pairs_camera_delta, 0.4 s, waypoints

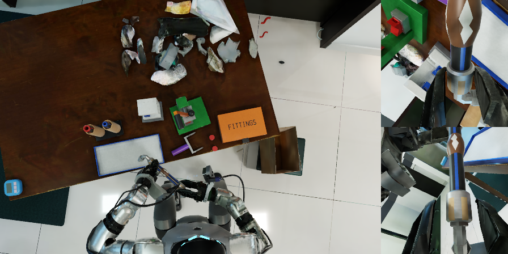R -37 220 1094, -97 -25 1, 12 -40 91, 43. L -133 131 1066, 19 -52 83, -67 55 50, 26. Camera 1189, 0 -10 -99

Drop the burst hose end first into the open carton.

R: position x=-6 y=-2 z=+3 rotation rx=+0.0 ry=+0.4 rz=-1.1 grip=-1 | L: position x=+0 y=+0 z=+0 rotation rx=+0.0 ry=+0.1 rz=+0.1 grip=-26
